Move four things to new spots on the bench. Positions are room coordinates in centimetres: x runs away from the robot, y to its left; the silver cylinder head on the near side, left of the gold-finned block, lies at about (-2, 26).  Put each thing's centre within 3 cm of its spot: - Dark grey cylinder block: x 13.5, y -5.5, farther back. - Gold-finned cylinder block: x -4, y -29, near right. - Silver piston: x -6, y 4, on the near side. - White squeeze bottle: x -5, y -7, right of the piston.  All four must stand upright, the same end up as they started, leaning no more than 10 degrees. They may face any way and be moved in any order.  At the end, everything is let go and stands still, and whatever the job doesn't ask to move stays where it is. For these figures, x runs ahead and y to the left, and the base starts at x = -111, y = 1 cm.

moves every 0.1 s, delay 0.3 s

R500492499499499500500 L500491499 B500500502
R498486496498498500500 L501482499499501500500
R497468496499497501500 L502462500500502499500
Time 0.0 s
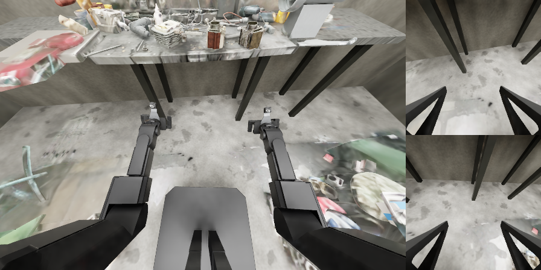C560 R584631344514553583598483494099e583606227 L443628349493552585599512500099e435607231

R498456495499496501500 L502449501
R503443495500496500500 L498434503503501499500
R505436495499496500500 L498427504503502498500
R503430498500495500500 L498421506505502499500
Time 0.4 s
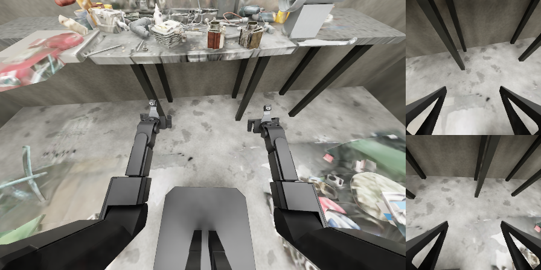C560 R581626342510560580599486498099e584606227 L444623347495558581599510498099e435607232

R502427500502495500500 L498423504504501499500
R502431497501496500500 L499426502503502499500
R501434496500496500500 L499426502504502499500
R501433496500495500500 L497426502504501500500
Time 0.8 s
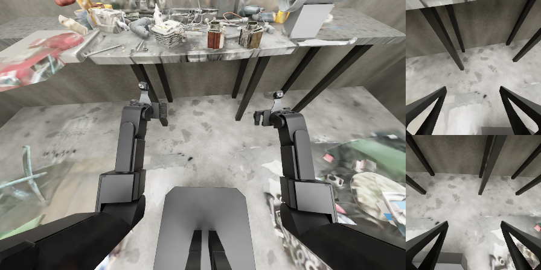C560 R580607339502567575599491506099e589604230 L445601346499561579600507496099e432605238

R503433496500496500500 L499427501503501499500
R504434496501496499500e572446532 L499427501503502499500
R501435495500496500500e605410529 L499428500503502499500e397418540
R508441490497494490500 L496432498502502505500
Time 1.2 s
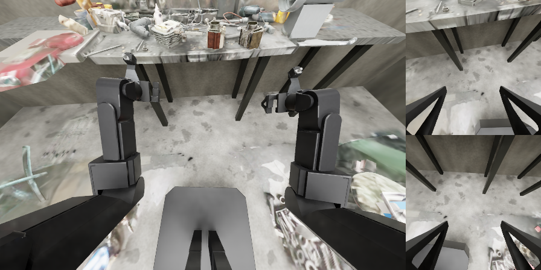C560 R578581335493572569599496514099e601593242 L446574345503564576600504492099e423594254

R500440491498493495500 L494434496501503509500
R493451492498494498500e537424517 L505441497502504504500e455404524
R500459493499496496500e527434510 L506450497502503502500e475424516
R502470495500497497500 L503465497501502503500
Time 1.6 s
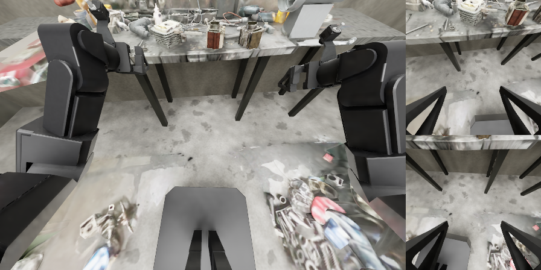C560 R579560334487575565598501518099e626568251 L444552345507565576600498493099e398569267

R502480497500499498500 L499473498501501502500
R499493497e506483500 L502489499
R503496498 L499494500
R503499498 L498497500
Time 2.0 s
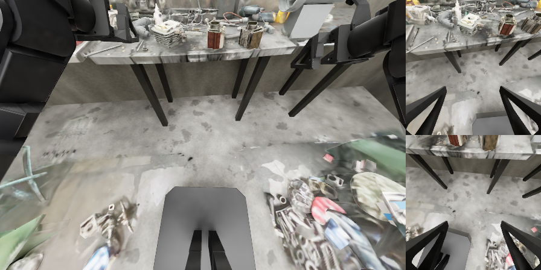C560 R578545332484576562597502523099e636547256 L446534344509565576599499490099e387542274

R500500498 L498497500
R500499498 L498497500
R500499498 L498497500
R501498499
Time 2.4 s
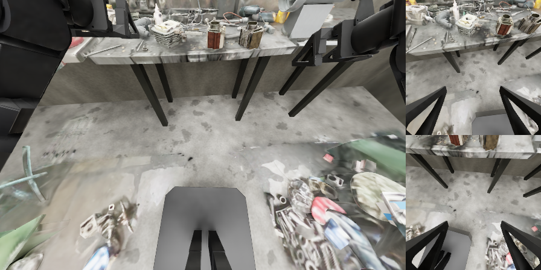C560 R578544332484577562597502523099e637543257 L447533344510565575599498488099e386540274

R502499500
R501499500
hold
hold
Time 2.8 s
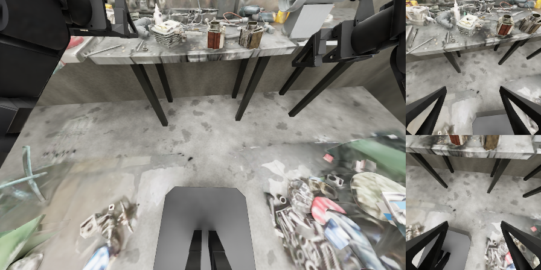C560 R578544331484577562597501523099e637543257 L446533344509565575599499489099e386539274

hold
B505500500
B510501500
B515501500
B518502500
B520502500
B520503500
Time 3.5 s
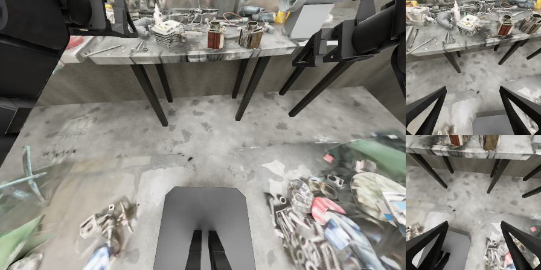C560 R578544332484577562597501523099e637543257 L446533344509565575599499489099e386539275

B520503500
B520503500
B520503500
B520503500
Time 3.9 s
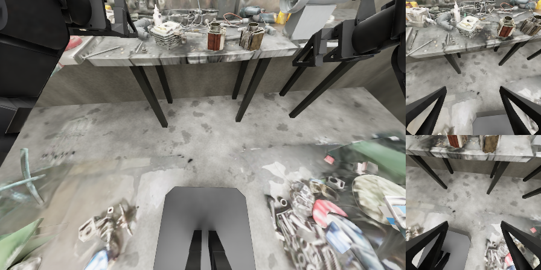C560 R577546333484577562597501524099e636545258 L445535344509565575599499489099e385542274

B520503500
B520503500
B520503500
B520503500
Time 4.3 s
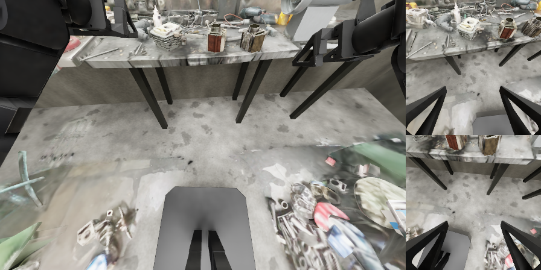C560 R580545341484577562597501523099e639544266 L448534353509565575599499489099e388541283

B520503500
B520503500
B520503500
B520503499
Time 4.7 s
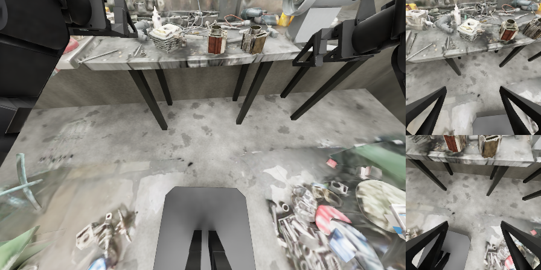C560 R575544337485577562597501523099e634543262 L443533350509565575599499488099e383539281

B520503500
B520503500
B520503500
B520503500
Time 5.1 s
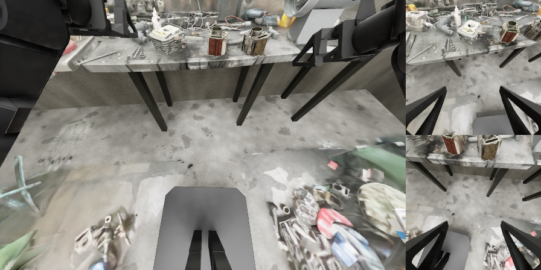C560 R577544337484577562597501523099e635543262 L445533349509565575599499489099e385540280

B520503500
B520503500
B520503500
B520503500
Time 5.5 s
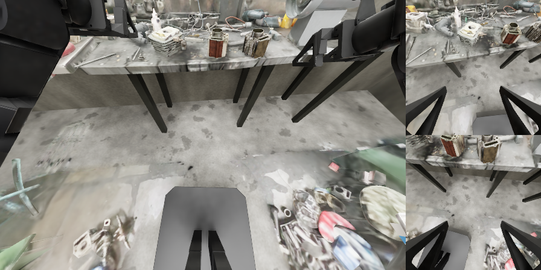C561 R576542338484577562597501524099e635541264 L444531350509565575599499490099e385538280

B520503500
B520503500
B520503500
B520503500
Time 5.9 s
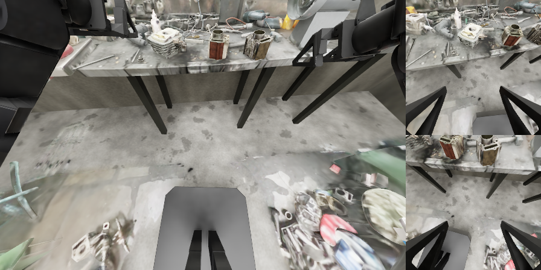C560 R572542336484577562597501524099e632541261 L440531347509565575599499489099e381537277

B520503500
B520503500
B520503500
B520503500
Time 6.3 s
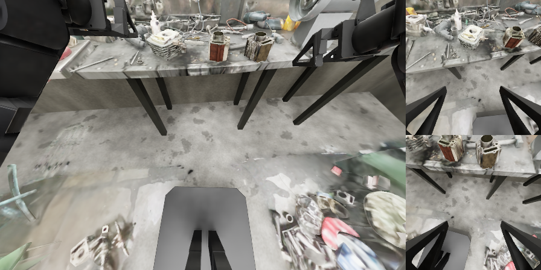C560 R577548339485577562597501523099e636547264 L445537351509565575599499488099e385544282

B520503500
B520503500
B520503500
B520503500
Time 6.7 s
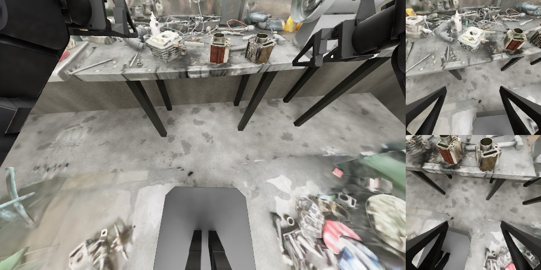C561 R575544337483577562597501525099e635543263 L443533347508565575600499490099e384540277

B520503500
B520503500
B520503500
B520503500
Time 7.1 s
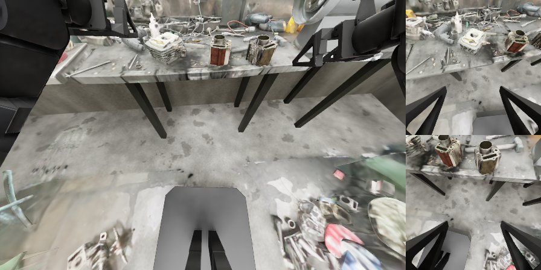C559 R577542334485577562597501523099e636541259 L445531347509565575599499488099e385538278

B520503500
B520503500
B520503500
B520503500
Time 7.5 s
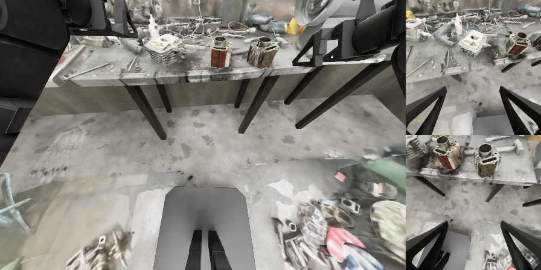C560 R574544338484577562597501523099e633543263 L442533350509565575599499489099e382540281

B520503500
B520503500
B520503500
B520503500
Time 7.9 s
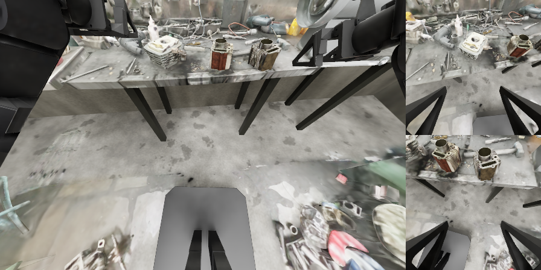C560 R574543337484577562597501523099e633542262 L443532349509565575599499489099e383539279

B520503500
B520503499
B520503500
B520503500
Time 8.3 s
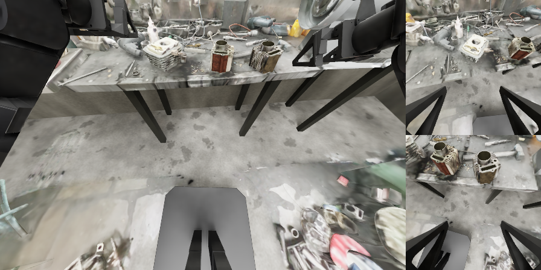C560 R577544339484577562597501523099e636543264 L445533351509565575599499489099e385540281

B520503500
B520503500
B520503500
B520503500
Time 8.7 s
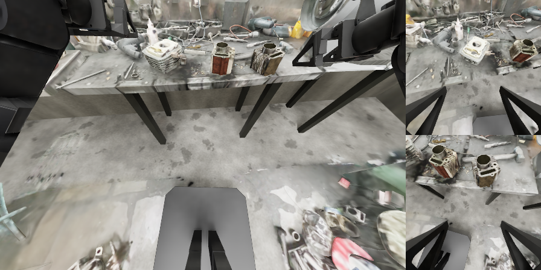C560 R573546338484577562597501524099e632545264 L441535350509565575599499489099e381542280

B520503500
B520503500
B520503500
B520503500
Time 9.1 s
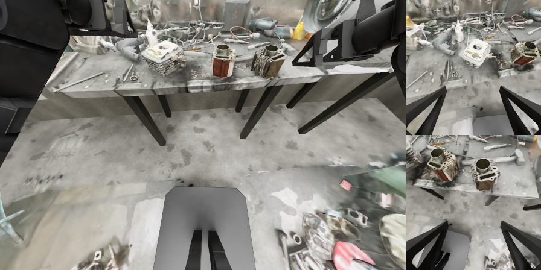C560 R574544335484577562597501523099e633543261 L442533348509565575599499489099e382540278

B520503500
B520503500
B520503500
B520503500
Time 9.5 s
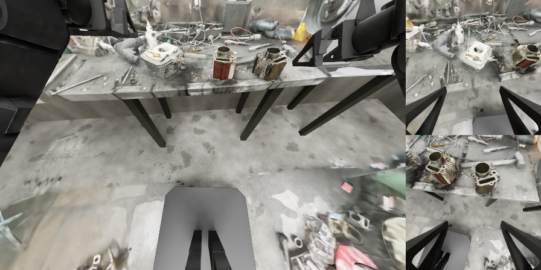C560 R575543337484577562597501523099e634542262 L443532348509565575599499489099e383538279

B520503500
B520503500
B520503500
B520503500
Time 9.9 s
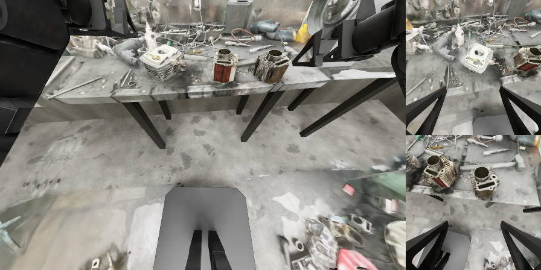C560 R576544334484577562597501523099e635543260 L445533347509565575599499489099e385540277

B520503500
B520503500
B520503500
B520503500
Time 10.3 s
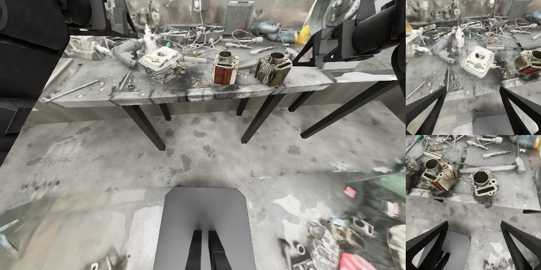C560 R574546336484577562597501524099e634545261 L443535347509565575599499489099e383542277

B520503500
B520503500
B520503500
B520503500
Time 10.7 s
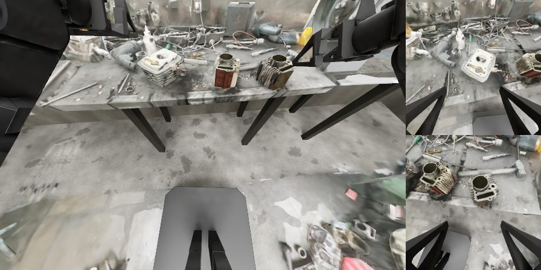C560 R574543338484577562597501524099e634542264 L442532349509565575599499490099e383539279

B520503500
B520503500
B520503500
B520503500
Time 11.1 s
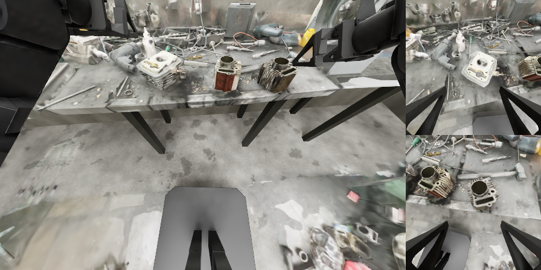C560 R577546340484577562597501523099e635545265 L445535353509565575599499488099e385542283

B520503500
B520503500
B520503500
B520503500
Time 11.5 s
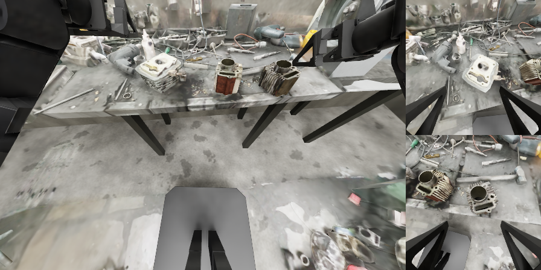C560 R574543330484577562597501523099e633542256 L442532343509565575599499489099e382539273

B520503500
B520503500
B520503500
B520503500
